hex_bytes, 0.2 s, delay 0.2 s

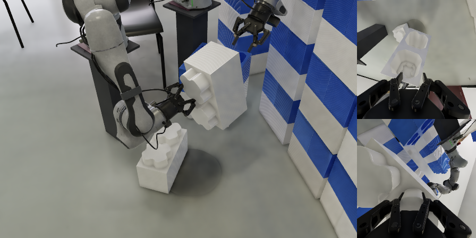R 27 817 1090, 75 -23 62, -60 -64 49, 55. L 219 679 1168, -50 74 -46, 79 16 -59, 64. Camera 1353, -2 67 75, 100 4 0

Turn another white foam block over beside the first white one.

85C79580D8768D57D9D4E8F07DA7EF79F83274345C
